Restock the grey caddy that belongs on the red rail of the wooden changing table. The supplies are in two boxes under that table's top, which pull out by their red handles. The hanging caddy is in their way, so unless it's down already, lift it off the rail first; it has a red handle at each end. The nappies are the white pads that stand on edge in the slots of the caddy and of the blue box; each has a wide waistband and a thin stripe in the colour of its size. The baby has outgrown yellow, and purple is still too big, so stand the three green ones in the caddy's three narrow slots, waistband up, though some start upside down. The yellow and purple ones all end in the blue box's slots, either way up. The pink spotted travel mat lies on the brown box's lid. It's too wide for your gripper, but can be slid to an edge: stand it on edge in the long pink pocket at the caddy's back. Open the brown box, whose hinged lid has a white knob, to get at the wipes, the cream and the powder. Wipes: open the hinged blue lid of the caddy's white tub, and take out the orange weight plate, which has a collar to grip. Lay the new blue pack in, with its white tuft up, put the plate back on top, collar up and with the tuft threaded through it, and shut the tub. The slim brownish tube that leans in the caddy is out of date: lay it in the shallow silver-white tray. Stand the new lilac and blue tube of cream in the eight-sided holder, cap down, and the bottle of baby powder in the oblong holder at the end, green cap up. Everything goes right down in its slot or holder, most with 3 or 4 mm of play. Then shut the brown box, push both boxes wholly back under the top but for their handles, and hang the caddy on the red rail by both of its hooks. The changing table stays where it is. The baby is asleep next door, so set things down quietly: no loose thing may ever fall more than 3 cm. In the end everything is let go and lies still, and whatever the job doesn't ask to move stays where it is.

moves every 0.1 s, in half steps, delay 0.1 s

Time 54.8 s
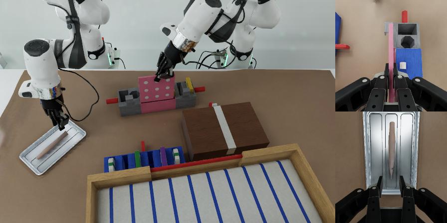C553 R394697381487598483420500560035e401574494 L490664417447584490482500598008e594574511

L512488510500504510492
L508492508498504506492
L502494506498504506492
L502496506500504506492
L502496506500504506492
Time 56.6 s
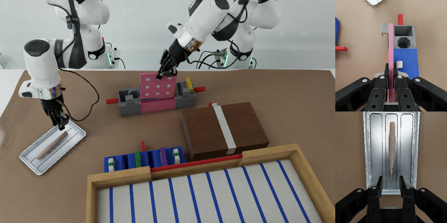C553 R394697381487598483420500560035e401574494 L492663419444582491483499599008e596574513

L498504494
L498504494
L498504496
L496504496
L496504496
L496502494
L496502494
L496502496
L496502496
L496500498
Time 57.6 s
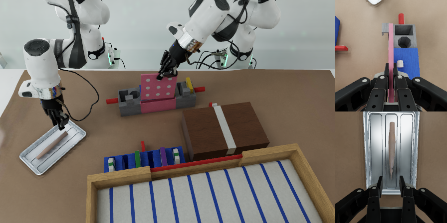C553 R394696381487598483420499560035e401574494 L492664418444582491483499599008e596574513

L496498498
L496496500
L496496500
L496502500
L496508500
L498514498
L500518500
L504520500
L508518502
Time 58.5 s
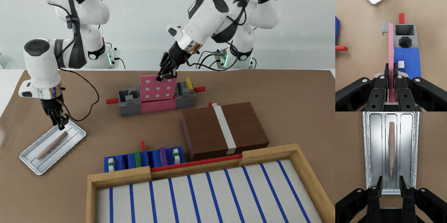C553 R394696381487598483420499560035e401574494 L492666418444582491483500599008e596574512

L512518504
L514520504
L514522506
L512522504
L510524504
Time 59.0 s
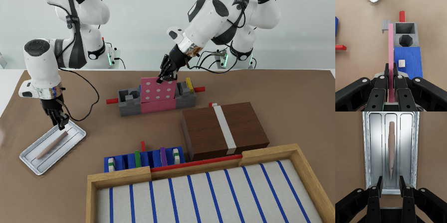C553 R394697381487598483420499560035e401574494 L492668418443582491483499599008e595574511

L508524504
L508518504
L508514504
L508508504
L508506504
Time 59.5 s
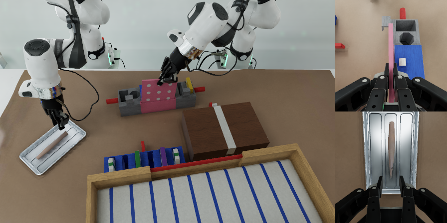C553 R394697382487598483420499560035e401574494 L492671418443582491483499599008e595574510

L508504504
L508504504
L506504504
L506502504
L504500504
L504498504
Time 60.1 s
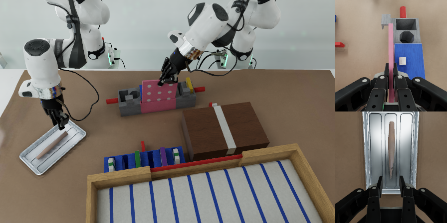C553 R394697382487598483420499560035e401574494 L493672418444582491483500599008e595574510

L502496502
L502496502
L502496502
L502496502
L502496502
L502496502
L502498502
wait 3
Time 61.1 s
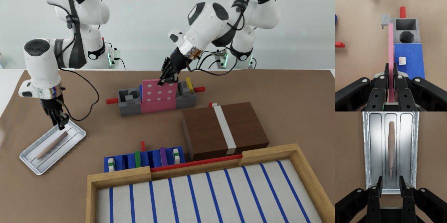C553 R394697382487598483420499560035e401574494 L493672418444582490483500599008e595574510

hold
L496522500500500494492
L488544500502500488492
L484564498502500484492
L478582492502498482492
L478580490504498484492
L480570490504498488492
R520486510498494500500 L482548488504498494492
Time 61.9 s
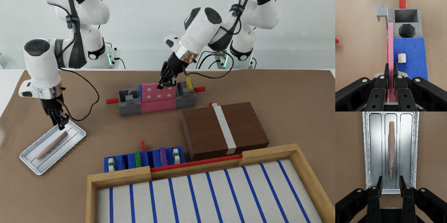C553 R394697382487598483420499560035e401574495 L492680419449586491484501599008e593575507

R540470518498490500500 L484528488
R574446537496482500500 L484516488502498496522
R599424553496476500500 L484512488500498498522
R621408569496470500500 L484512488500498498522
R633398581496466500500 L484512488500498498513
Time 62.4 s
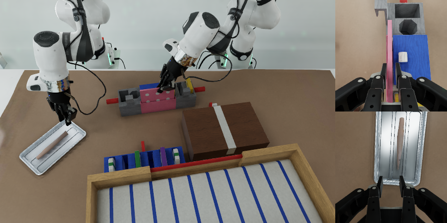C553 R403690384487597479416500554035e403572502 L492683419450586492484500599023e591576504

R641404588496464498493 L484510490
R645416590496464498493 L486508490
R649440592496464498494 L490504490
R653460592498462500500 L496502492
R657482592498462500500 L514478496
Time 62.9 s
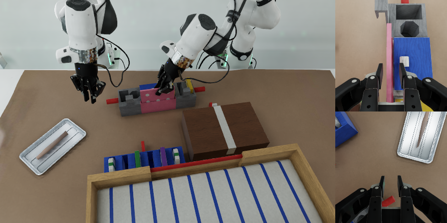C553 R433673400491595472406501534028e406571524 L490685418451587491483500599030e590576502

R659494590498464500500 L528454502
R659500588498466498500 L562432513506490502500
R661502586498468498500 L594414525512480506500
R661508584496468498500 L642414538520458514500
R663514582496468496500 L677422550528440522500
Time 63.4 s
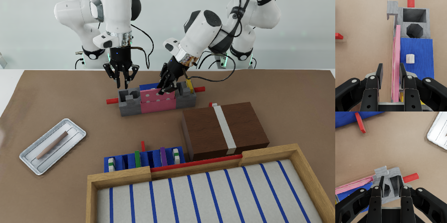C553 R460673414495595468401499513028e406572532 L495678415450586490477497597030e593575507

R665524580496468496500 L701436562532430528500
R665536576496468496500 L707444570534424530500
R663546570498470496500 L703446574534422532500
R661552564498470498500 L697446574534422534500
R634546543502476498500 L689446574534422536500
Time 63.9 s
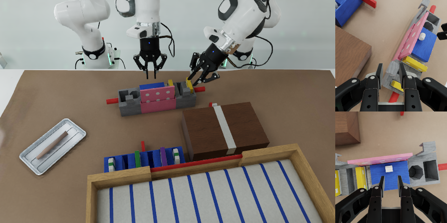C553 R487676430502592462400499493028e408572533 L529667417445581481438475574030e605575531

R610534527504482496500 L685446572534422538500
R584522509506488496500 L677448572532424538500
R566514501506492496500 L671450570530426538500
R554510497506494496500 L637462566524442530500
R548508497504496496500 L603470559518454526500
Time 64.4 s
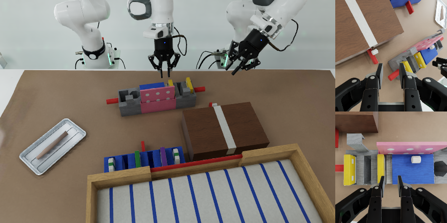C553 R500681437504592461401498483028e412572527 L564658422443576468418450528030e608584558

R542504494504498496500 L559482551512470520500
R538504492504498496500 L534490542508482516500
R536502490504498496500 L512496538506492512500e488534542
R534504490504498496500 L500500534504498510500e494528534
R532504490504498496500 L494500532502502508500
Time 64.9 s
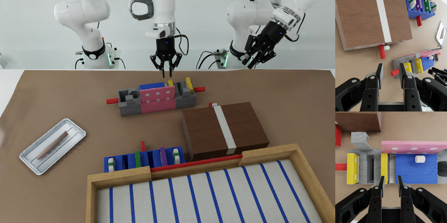C553 R501682438505592461402497482028e413572526 L578654425445574462419442507030e603590568

R532504490506498496500 L490498530500504508500
R528506490506500496500 L486498530498504508500
R522506492 L486498530498504508500
R512506496 L488496526498504506500
R504502500 L492494520496502506500
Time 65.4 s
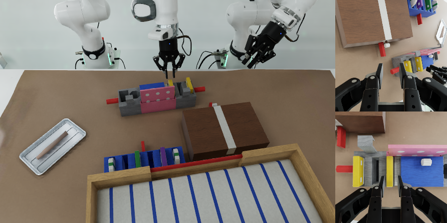C553 R505682436507593464402500482028e414572522 L577655427443574464419441506030e602591569

L494492514496502506500
R494496504 L494494506
R494496504 L494496500
R494496504 L494498496
R492496502 L494498494
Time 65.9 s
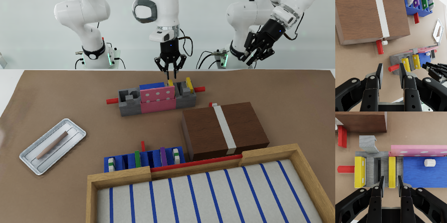C553 R506683436507593464402500482028e415572521 L577654429442572462421440507030e603594573

R492496502 L496500494
R492496502 L498500494
R492496502 L500500492
R492496502 L502500492
R492496502 L502502492
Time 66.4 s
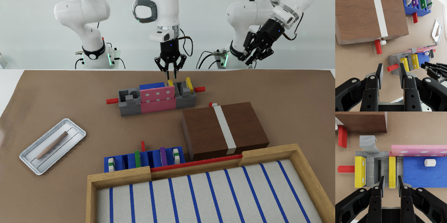C553 R506683436507593464402500482028e415572521 L576654430441572463421439508030e603594573

R492498502 L502502492
R492500502 L502502492
R494500504 L502502492
L502500492
L502498494
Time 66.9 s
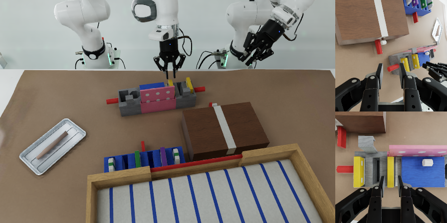C553 R505682436506593463402500482028e414572522 L576655429441572463421439508030e603593572

L500496496
hold
hold
hold
hold
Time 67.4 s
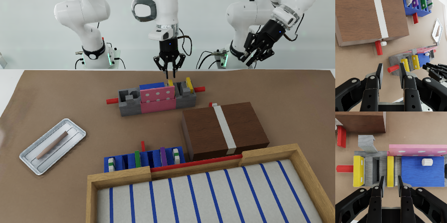C553 R505682437506593463402500482028e414572522 L576654428441572463421439508030e603593571

hold
R502516494
R504532488
R506544482
R510550478
R516552478
R520546480
R522542484
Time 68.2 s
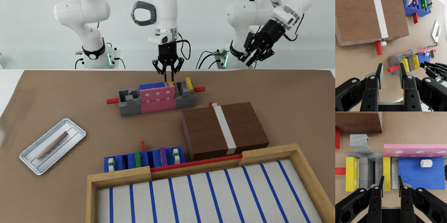C553 R503687435505592462402498483028e415572519 L576654428441572463421439508030e603593571

R522536484
R522532486
R522532486
R520538486
R520538488506498498500
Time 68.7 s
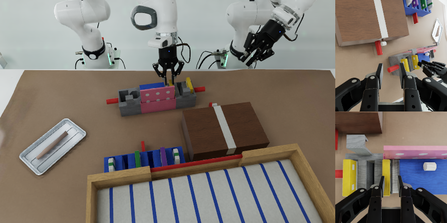C553 R504689433506592460402498483028e416572516 L576654428441572463421439508030e603593571

R518540492508498498500
R516540494508498498500
R516540494510498498500
R516540494510498498500
R516540494510500498500
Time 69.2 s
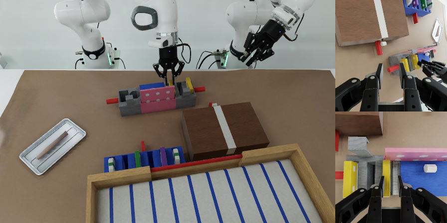C553 R504689433505591459402498482028e416572516 L576654428441572463421439508030e603593571

R516540494510500498500
R516540494510498498500
R516540494510498498500
R516540494510498498500
R516540494510498498500
R516540494510498498500
R516540494510498498500
R516540494510498498500
R500500500500500500500
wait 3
R500498502e502500506
R500494502e498500508
R498490502e496500510
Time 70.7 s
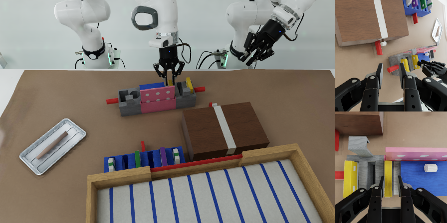C553 R505689433506591459402498482028e416572516 L576654429441572463421439508030e603593571

R498490500e496500510
R498492500
R498494502
R496496502
R496498502
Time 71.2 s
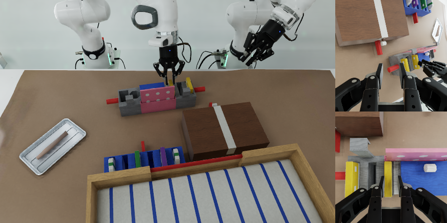C553 R505688433506591459401499483028e416572517 L576654429441572463421439508030e603593571

R496498502
hold
hold
hold
hold
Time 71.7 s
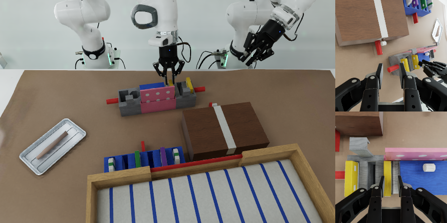C553 R504688433505591459402498483028e416572517 L576654429441572463421439508030e603593571

hold
hold
R504500502502500500506
R510500506506500498506
R514500508508498498505
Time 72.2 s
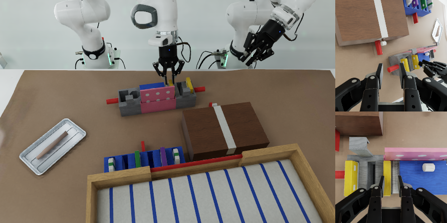C553 R504688433505591459402498482032e416572517 L576654429441572463421439508030e603593571

R516500506508498498500
R514500502506498498500
R514498500
R512506494
R512514490
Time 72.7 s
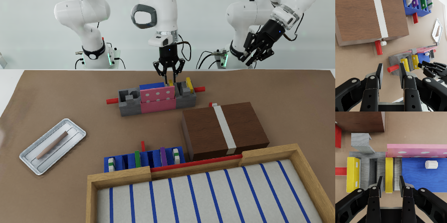C553 R505688435507592462402499482035e416572517 L576654429441572463421439508030e603593572

R512516490
R512522488
R514526484
R514530484
R514536482
R514538480
R516538480
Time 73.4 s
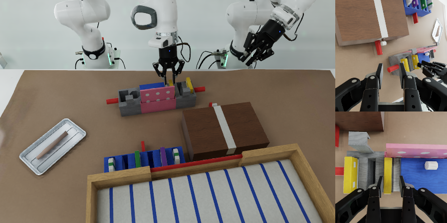C553 R504689434505592462402498480035e416572516 L576654429441572463421439508030e603593572

R520532482
R524524484502502494500
R524520486502502494500
R524516486502502494500
R524516486502502494500
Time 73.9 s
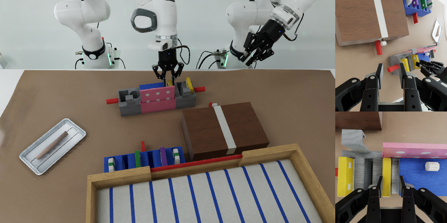C553 R503692434505593463402497481035e416572513 L576654429441572463421439508030e603593572

R524516486502502494500
R524516488
R522514492
R516512498
R510506500
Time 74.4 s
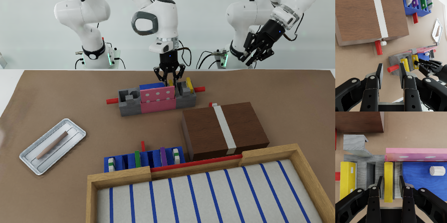C553 R506693432507593463402500482035e417572510 L576654429441572463421439508030e603593572

R502502502
R498498502
R494496502
R494496502
R492496502
R492496502
R492496502
R492496500
R492496502
R492496502
R492496500498502502466
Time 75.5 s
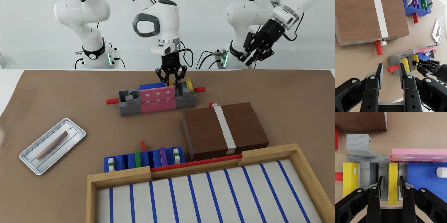C553 R507694432507593464402501481035e418573507 L576654429441572463421439508030e603593572

R492496502498502502466
R492498502498500502468
R494500502498500502484
R496502502498500502484
R496502502500500502484
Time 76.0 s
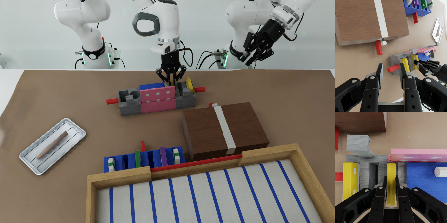C553 R507693432507593463402500481017e417573508 L576654429441572463421439508030e603593572

R496502500
R496502500
R496502500
R496502500
R494484502
R492468502
R492444502
R494424502
